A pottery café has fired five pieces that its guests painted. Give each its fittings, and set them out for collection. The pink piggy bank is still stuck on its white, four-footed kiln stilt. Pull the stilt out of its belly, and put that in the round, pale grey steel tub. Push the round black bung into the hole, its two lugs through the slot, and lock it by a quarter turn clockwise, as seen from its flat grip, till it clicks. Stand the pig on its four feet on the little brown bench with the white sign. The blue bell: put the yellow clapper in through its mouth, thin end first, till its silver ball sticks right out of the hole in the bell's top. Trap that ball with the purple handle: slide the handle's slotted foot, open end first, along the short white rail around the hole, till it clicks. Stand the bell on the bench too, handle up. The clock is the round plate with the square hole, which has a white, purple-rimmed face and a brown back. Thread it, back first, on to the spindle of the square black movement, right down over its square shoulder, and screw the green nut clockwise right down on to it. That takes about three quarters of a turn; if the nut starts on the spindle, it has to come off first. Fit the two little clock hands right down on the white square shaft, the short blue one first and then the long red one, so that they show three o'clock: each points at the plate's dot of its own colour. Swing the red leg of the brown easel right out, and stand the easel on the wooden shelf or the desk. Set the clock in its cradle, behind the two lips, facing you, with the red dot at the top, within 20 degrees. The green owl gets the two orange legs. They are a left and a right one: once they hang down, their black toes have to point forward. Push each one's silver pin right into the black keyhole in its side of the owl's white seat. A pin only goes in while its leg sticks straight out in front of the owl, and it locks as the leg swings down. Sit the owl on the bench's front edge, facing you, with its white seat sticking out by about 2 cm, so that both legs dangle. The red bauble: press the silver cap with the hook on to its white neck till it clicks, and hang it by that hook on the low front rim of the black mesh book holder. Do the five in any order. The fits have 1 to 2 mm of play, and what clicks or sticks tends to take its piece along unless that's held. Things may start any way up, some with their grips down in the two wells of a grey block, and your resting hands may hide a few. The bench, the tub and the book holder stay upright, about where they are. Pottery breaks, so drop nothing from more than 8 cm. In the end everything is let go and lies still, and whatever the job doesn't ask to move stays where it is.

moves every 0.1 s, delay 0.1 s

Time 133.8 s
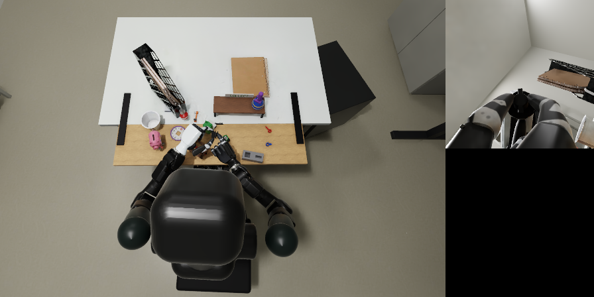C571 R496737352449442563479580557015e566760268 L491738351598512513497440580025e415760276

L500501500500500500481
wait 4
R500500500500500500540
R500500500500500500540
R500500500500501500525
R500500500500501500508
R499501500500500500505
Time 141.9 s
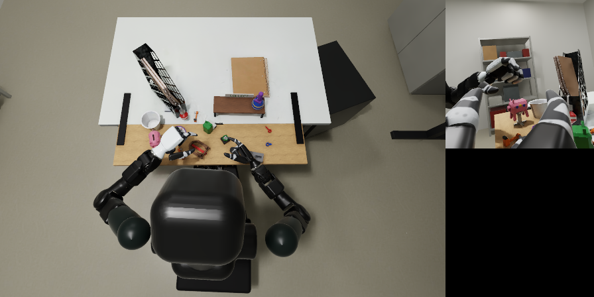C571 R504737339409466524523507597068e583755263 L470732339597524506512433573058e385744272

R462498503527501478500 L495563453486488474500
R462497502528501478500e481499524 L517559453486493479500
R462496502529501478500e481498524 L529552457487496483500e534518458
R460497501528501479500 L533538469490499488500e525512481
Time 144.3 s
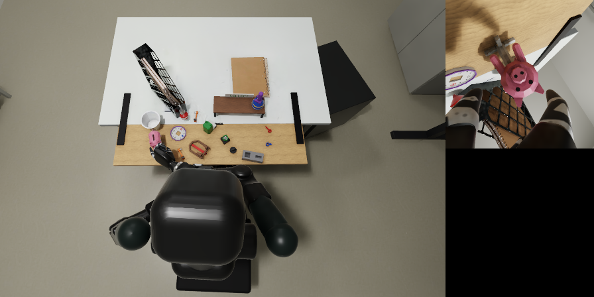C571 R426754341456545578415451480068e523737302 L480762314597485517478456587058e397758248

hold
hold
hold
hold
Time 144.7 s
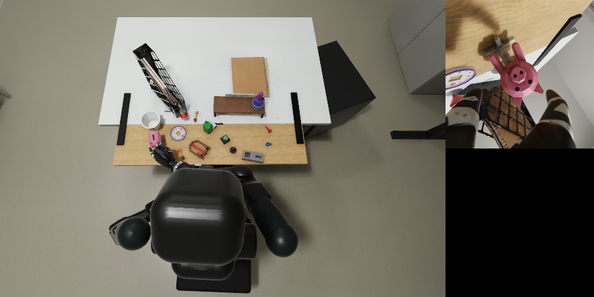C571 R426754342456544578415452480068e522737302 L480762314597485518478457587058e397757248

R495502508
R491504513
R490503514500501501500
R490501508
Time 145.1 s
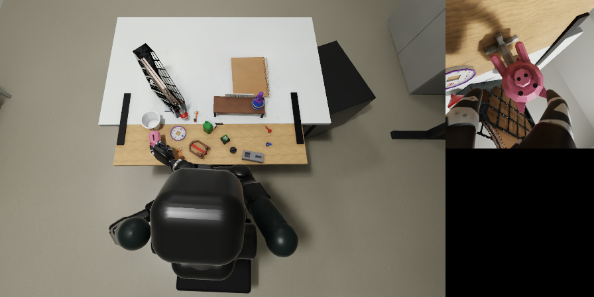C571 R425756346457544579414454479068e521736302 L480762314597485518477457587058e396757248

R491502506
R492502505
R494502505
R494502505
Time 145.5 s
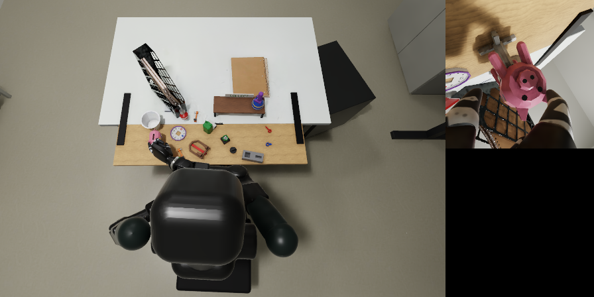C571 R422757349457544579414453479068e517735301 L480763314597485518477457587058e396757248

R495502505
R496502504e494502494
R496502504e495503494
R497503500499500501460
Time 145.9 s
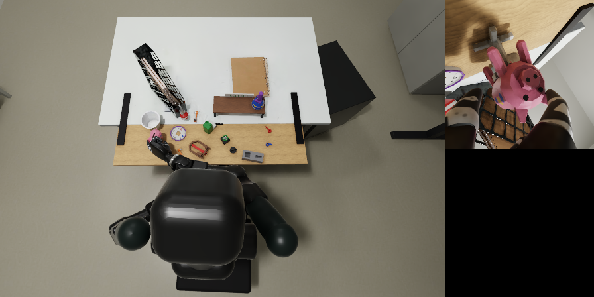C571 R421757352457543580415452480068e515734300 L480762314597485518477457587058e396757248

R498503497499499500460
R499502498499500500460
R500501499499500500460
R500501499499500501460
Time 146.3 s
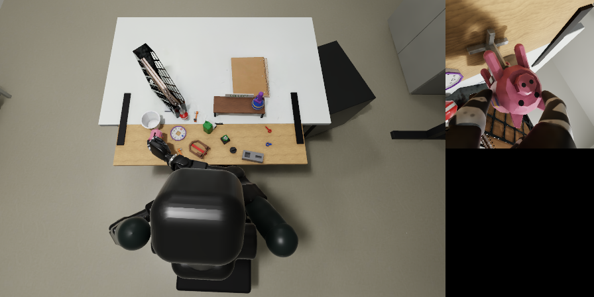C571 R420757351457543579415452479055e514735299 L480762314597485518477457587058e396757248

hold
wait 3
R503480503499500501490
R506459506498501502490
R518448521490505512490
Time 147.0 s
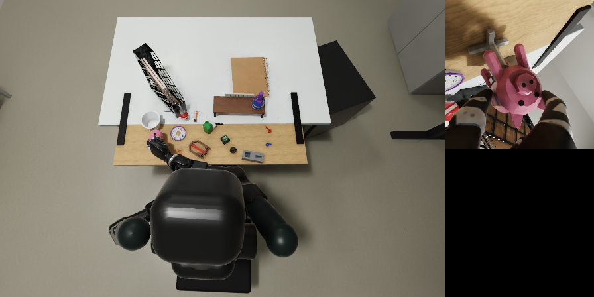C571 R421753351457547577415451482055e517734301 L480762314597485518477457587058e396757248

R529447534483508521490
R543460537480509524490
R550468533479509525490 Le496498507
R555471528480509526490 Le495498507
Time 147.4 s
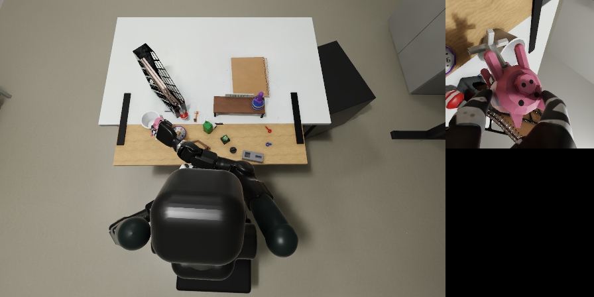C571 R431736361449550569433426505055e524734305 L480763314597485518477457587058e396757248

R558473525482509527490
R561475520485509527490
R562477516487509526490
R564481510488509526490
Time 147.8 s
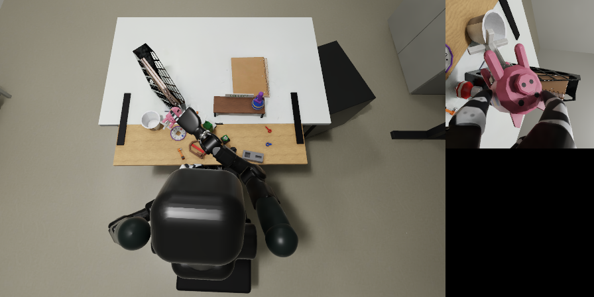C571 R453723369437544564469410531055e537740302 L480763314597485518478457587058e396757250

R565482506489509527490
R566490499490508527490
R566497494491508526490e511532456
R565512488489508526490e505534446
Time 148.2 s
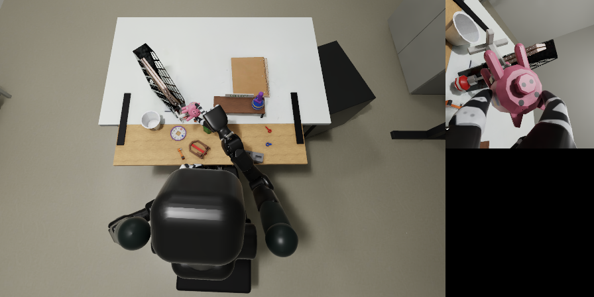C571 R478714370430526567509411544055e545750292 L480763314597485518477457587058e395757250

R559523481488506527490
R547542477487503524490
R543554480486504521490
R530564482484502516490 L498489518497500500473
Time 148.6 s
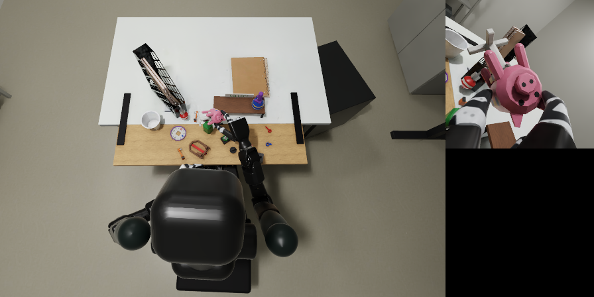C571 R501724362428507570546430554055e547761270 L480763314597485518477457587058e395757252

R520567482485501513490 L495478535495500499473
R506558484488499508490 L494467548496500499490
R497548487490498505490 L493464553496500500500
R494530491494498504490 L494463553497500500500
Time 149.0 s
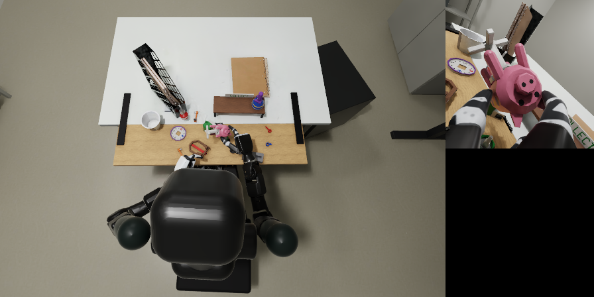C571 R506747357427509568554447565055e548765256 L478755329597486520477468592036e394755261

R494521494496498503490 L494463552497500499500
R496509497 L500471544498500499500
R498501499 L505477536499500500500
R499496500 L511489522
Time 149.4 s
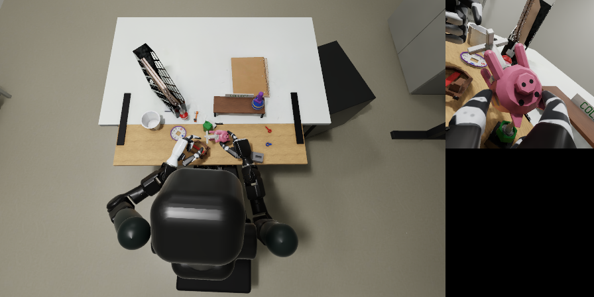C571 R505754355426511567554451568055e548765253 L477745345597486521476473593036e394752272

R498495500 L516499511
R498495500 L512502504
R499495500 L506502501
R499496500 L502501500e505504497
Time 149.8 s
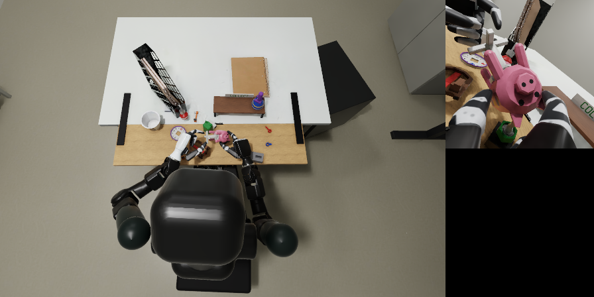C571 R505753355426510567554451568055e548765253 L481743349597486521476473593036e397752277

R499498500
hold
hold
hold
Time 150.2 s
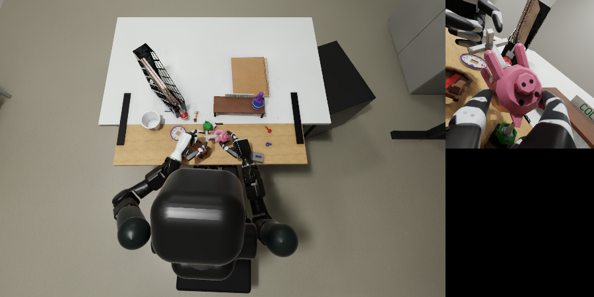C571 R505753355426510566554451568055e547765253 L482743349597486521476473593036e398752277

hold
hold
hold
hold
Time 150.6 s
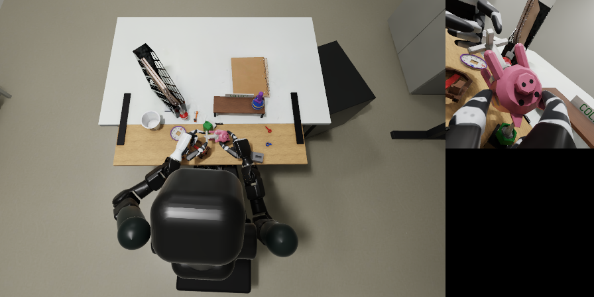C571 R505753355426510566554450568055e547765253 L482744349597486521476473593036e399753277

hold
L499503501490497495500
L499507501481495491500
L502507500478495488500
L504506500478494488500
L509504502486496493500
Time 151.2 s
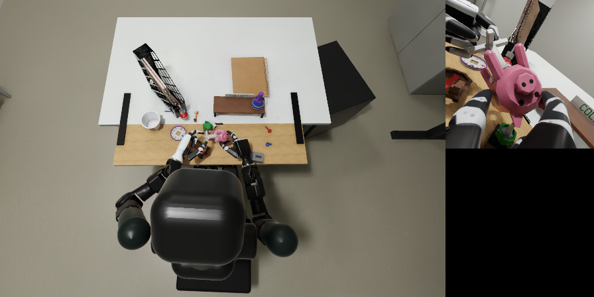C571 R505753355426510566554450568055e547765253 L481748351593484534467505594036e403756274

L515502503495499496500
L513501503
L509500502
L504498502
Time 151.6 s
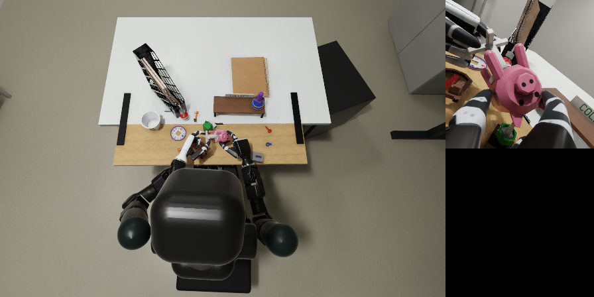C571 R505753355426510566554450568055e547765253 L485749352592482536466511593036e407758273

L502498501
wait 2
L500499501
L499499502
L499499502501500500466
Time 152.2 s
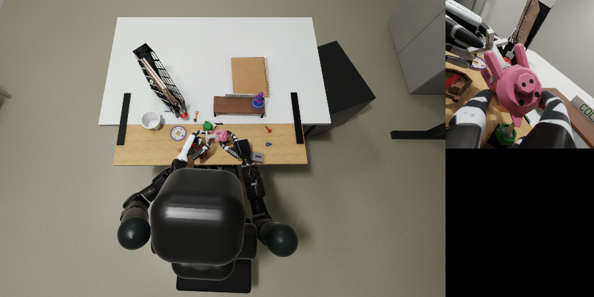C571 R505753355426510566554450568055e547765253 L485748352592482536466510593036e408758274

L499499501501500500466
L499500500500500500491
L499499500500500500491
L499499500500500500491
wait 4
R504500501 L497500499
R507500503501501499490 L494500498
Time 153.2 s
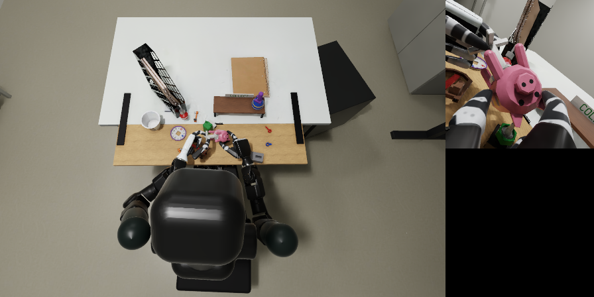C571 R505753355426509566554451568055e547765253 L485748352592482536466511593015e408758274

R507501503 L491500497
R508502503 L491500497
R509502504 L490499497
R511502505 L489499497e486494500
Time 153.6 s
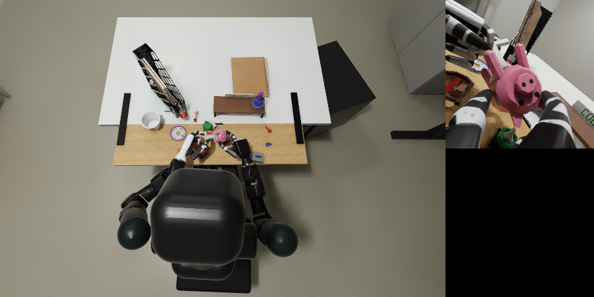C571 R504752355424508565553449568055e548765253 L484747351592482535467510594015e406757274

R511502505 L491499497e486494501
R506502502 L493498498
R505502502 L495496498
R505503502 L494495499
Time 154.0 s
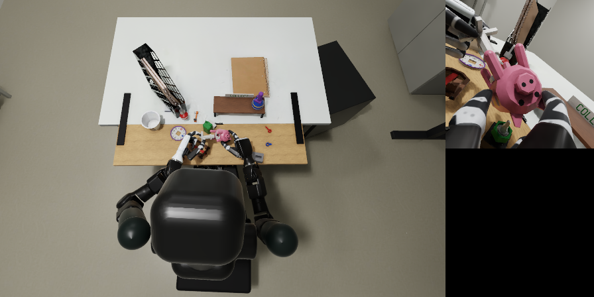C571 R507752356426508566554450567055e549765254 L480747351592482536466511593015e402755274

R505502502 L497497499
R503501501 L498499499
R502501501 Le496497502
R502501501
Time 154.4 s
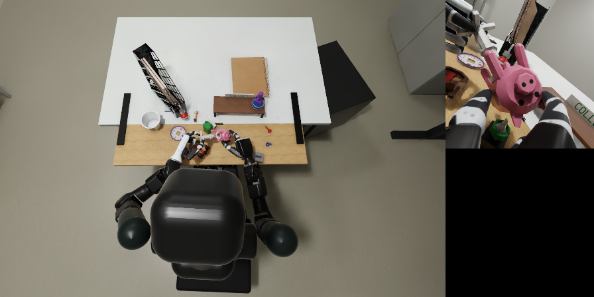C571 R507752356426508567554449567055e549765254 L479746351592482536466511593015e400755274

R502501501
hold
hold
hold
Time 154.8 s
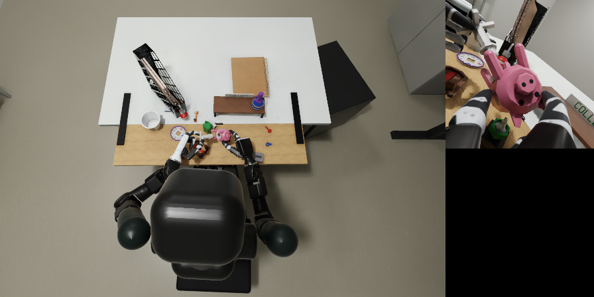C571 R508752356426509567554449567055e550765254 L479746351592482536465511593015e400754274

hold
hold
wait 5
R499486499 L482500508504505508491
R498472499500499501490 L463499515507509516491
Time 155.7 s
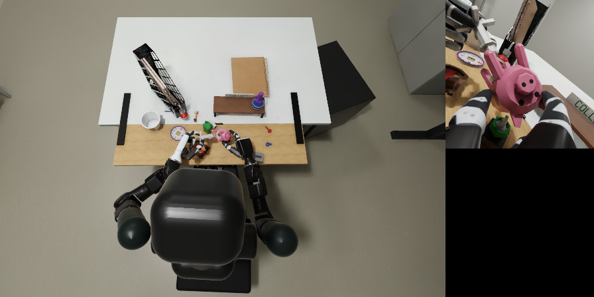C571 R508752356426509567554450567055e550765254 L479746350594483531470509595015e395750276

R498469499 L442497526508508525491
R498473500 L434494530508508529491
R498481500 L432490532506506531491
R499485499 L431490532504504531491
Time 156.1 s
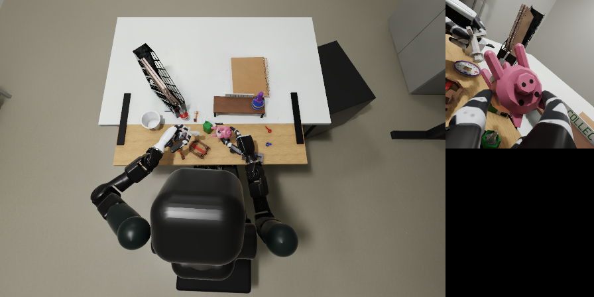C571 R508743356426509566554450567055e550765255 L460746358598510519482494598015e381736282

R499493499 L433489531500501531491
R499497500 L433489531497498531491
L435486531495496530491
L436484531493493528491
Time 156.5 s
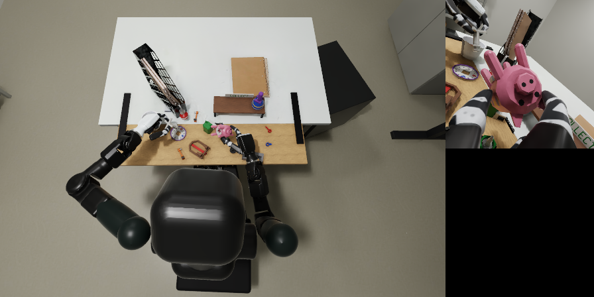C571 R508740356426508566554449567055e550765256 L433745370583554514489492599015e370713290

L440484530491490524491
L443485530490489522491
L462500522492492515491
L481514515496495507491
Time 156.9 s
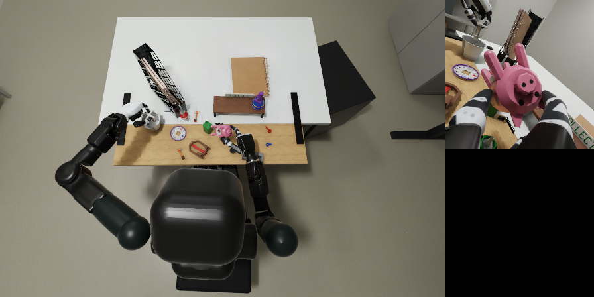C571 R508740356425508566554449567055e550765256 L414743379562577514479500598015e370701295

L494522507498498503491
L501523502
L502514500
L501507500e502509499
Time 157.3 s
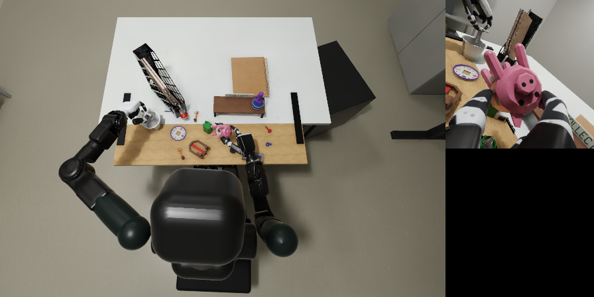C571 R508740356425508566554450567055e549765256 L410748382558580514475501597015e372701298

L500503500e501507499
L501503500
L501503500
L501502500
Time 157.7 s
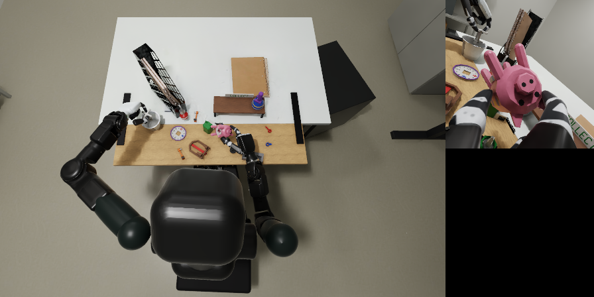C571 R508740356425508566554450567055e549765256 L410750382558580514476501597015e372703298

hold
hold
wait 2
L501500501499500499491
L501500502499500498491
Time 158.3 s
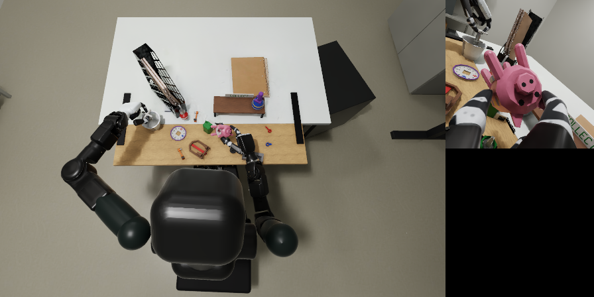C571 R508740356425508566554450567055e549765256 L411750382558580514476501597015e372703298

L501507501
L500513499
L500513498
L500513498
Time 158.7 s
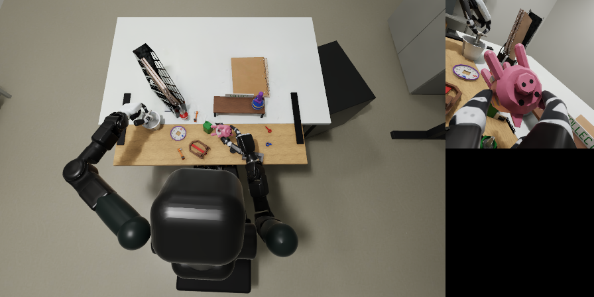C571 R508740356425508566554450567055e549765256 L411753382559580513476502597015e373705298

L500511500
L501510500
L501507500
L500507500
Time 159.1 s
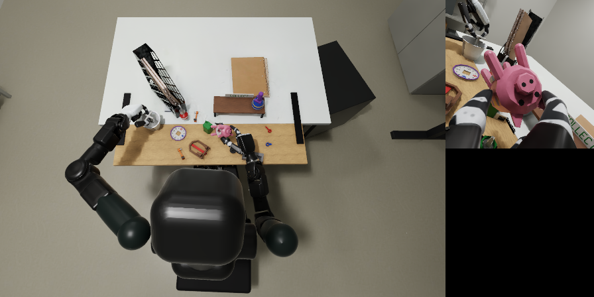C571 R508740356425508566554450567055e549765256 L411756382559579513475502597015e373707298

L500508500
L500507499
L500506499
L500505500
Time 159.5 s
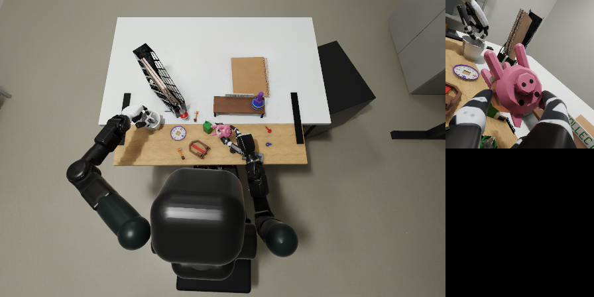C571 R508740356425508566554450567055e549765256 L411758382560579513476502597015e374708298

L500503500
hold
Le502505500
Le502505500
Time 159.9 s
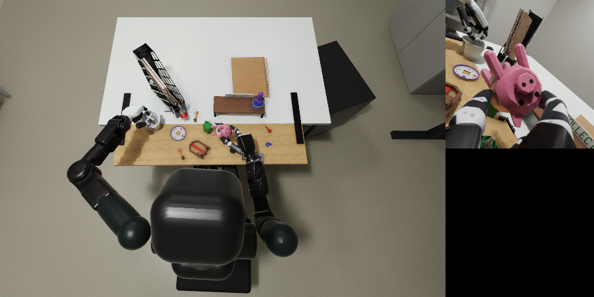C571 R508740356425508566554450567055e549765256 L410759382559580513476502597015e374709298

L501501499
hold
hold
hold
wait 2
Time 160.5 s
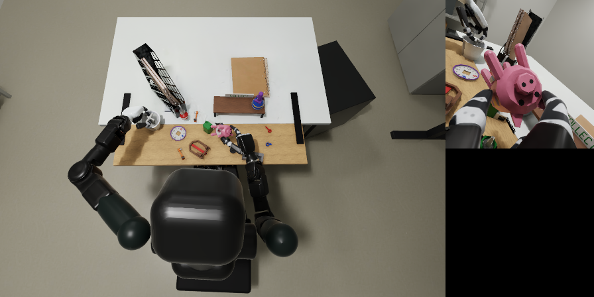C571 R508740356425508566554450567055e550765257 L411760382559579513476502597015e374710298

hold
R507484502497490501490 L500500500499500501525
R514467504494479503490 L500500500499500500525
R522450509495473505490 L501500501500500500513
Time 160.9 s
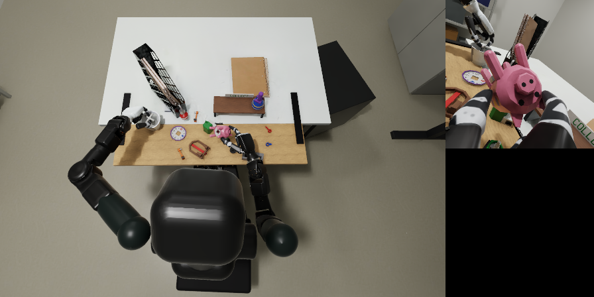C571 R508735355415508553545458579055e555762263 L410760381559580512476503597026e374710298

R525445513494470505490 L501501501500500500505
R521451513491472509490
R519456513487476513490
R509473508481485518490 L499479500
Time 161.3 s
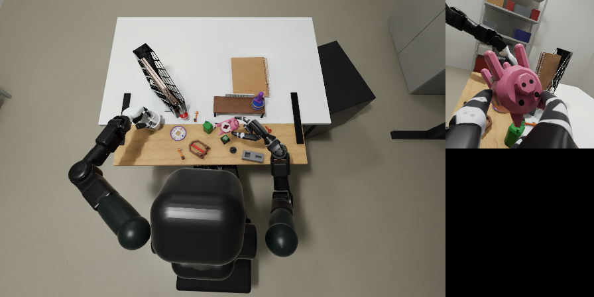C571 R515719356402498518518474595055e568754279 L411760381559580512476503597028e374709298

R499487504476491520490 L499458500
R487507495473500520490 L513454496501501493540
R480521490472507518490 L526460492501502486540
R477536485472515517490e515518453 L543482485499505479519e500516493
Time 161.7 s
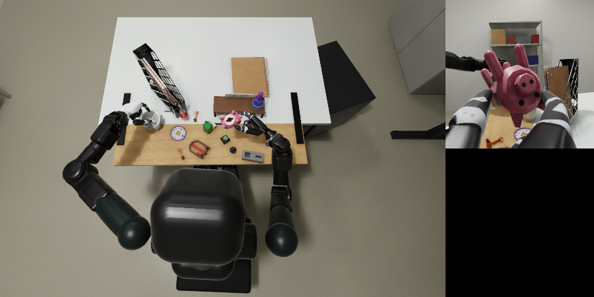C571 R513714358406472518515515598055e566754279 L416745380567573511478506597063e373707297

R480550485472520511490e520515452 L553500481498506475505e506532492
R486558486474523507490 L559510477497506472500
R483556486477525508490 L560513475496506472500
R475550485482522509490e449519452 L558512476497506472500
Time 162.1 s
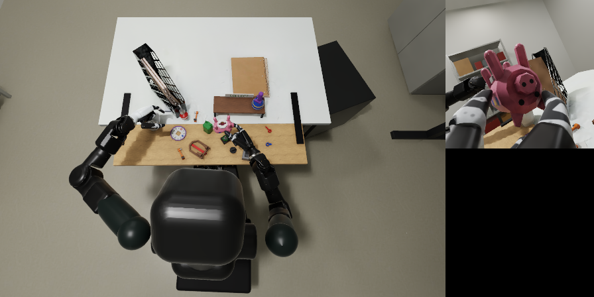C571 R507731356420471552537545582055e564760265 L434744373587549504487514598065e375715295

R472544484486518509490e453512460 L557510477497506472500
R484532491492515505490 L558511477496506472500
R490524494495511504490 L558511478496505472500
R494514496496506503490 L556510479496505473500
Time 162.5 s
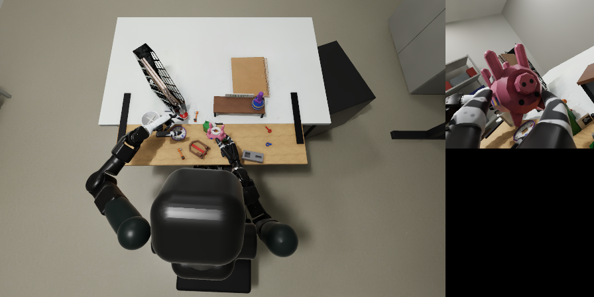C571 R499745352437474573550559564055e548765252 L456746365599514495502520598065e383730292

R496507497497502502490e504500501 L553511479496505475500
R499503499e513499506 L546508483497504481500
L540506486497503485500
R505501502 L530500492499502492500
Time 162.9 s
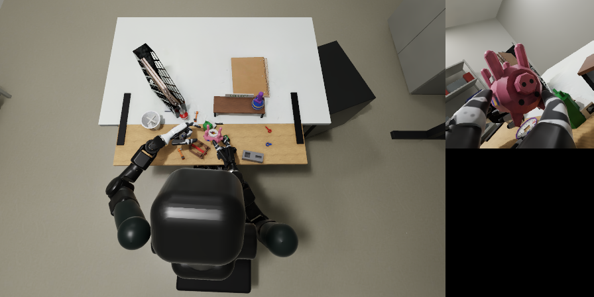C571 R496748351440474576549563561055e546765251 L475749357598484488515522597065e395744289

R502502501 L523496496500501497500
R500502500e509499505 L512496498
Re509499505 L505498499
hold
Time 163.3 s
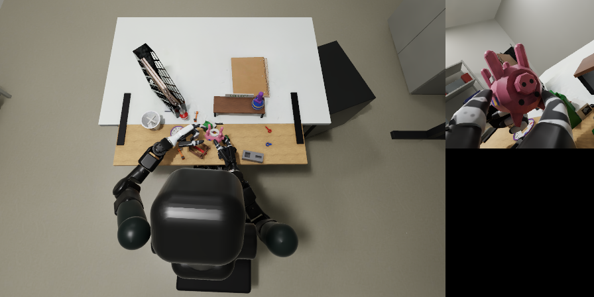C571 R497748351440474576550562560055e548765252 L481749356597479488517522596065e400747289

hold
hold
hold
hold
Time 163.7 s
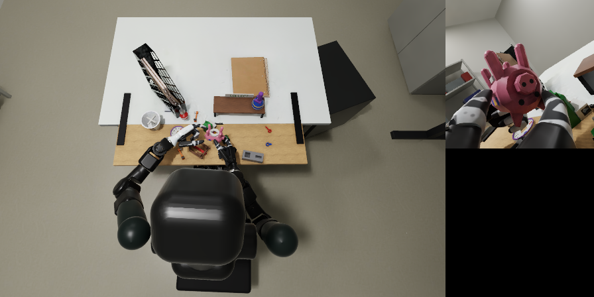C571 R497748351440474576550562560055e549765253 L481749356597479488517521596065e400747289

hold
hold
L506500499499499499500
L511500498
L513500496
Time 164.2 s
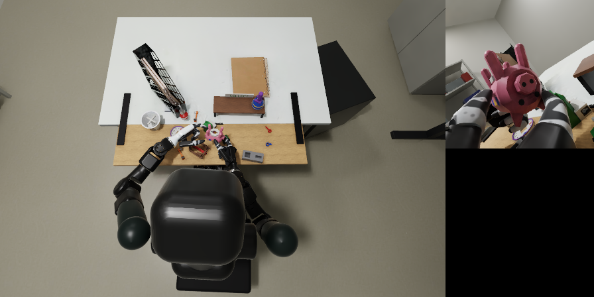C571 R497748351441474576550562560055e549765253 L483748356597478489516522596065e400747289

L511500497
L508499498500500499500
L507498499
L507497499
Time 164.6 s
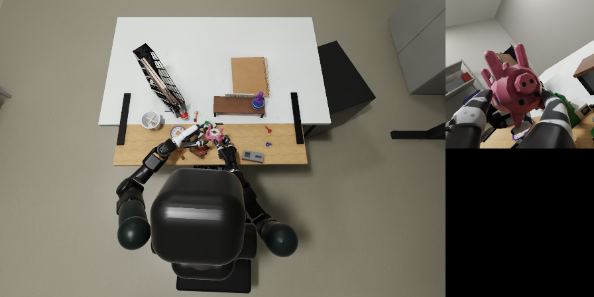C571 R497748351441474576550562560055e549765253 L487748355597478489516522596065e403748289

L505498499
L505498499
L504499500
L503499500501500500460
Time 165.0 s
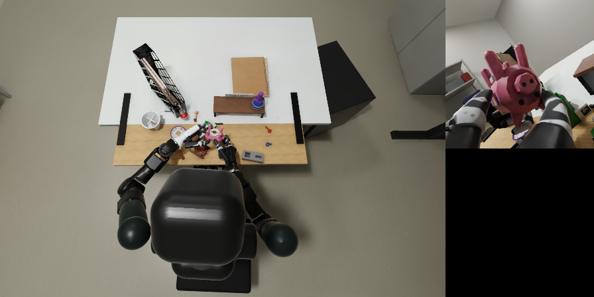C571 R497748351441474576550562560055e549765253 L488748355597477489516522596065e404749289

L501499500501500500460
L500500500500500500460
L500500500500500500460
L500500500500500500460
